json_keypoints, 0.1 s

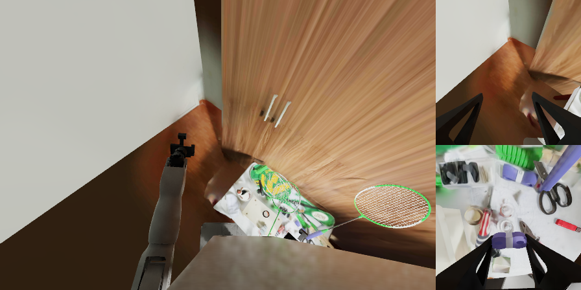R 85 -394 76, 22 -21 -95, -71 -71 0, 59. L 585 291 470, 76 9 -64, -1 -99 -15, 89. Base. Camera 163 62 1208, 50 3 -86, 1 -100 -3
{"right": {"points": [59.1, -368.1, 190.6, 113.0, -365.6, 76.3, 57.1, -421.6, 76.2]}, "left": {"points": [493.4, 280.6, 547.0, 584.1, 237.2, 461.8, 585.3, 345.1, 477.9]}, "base": [0.0, 0.0, 0.000]}

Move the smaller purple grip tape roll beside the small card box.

{"right": {"points": [50.7, -350.1, 194.2, 104.6, -348.9, 80.9, 54.2, -402.3, 80.1]}}
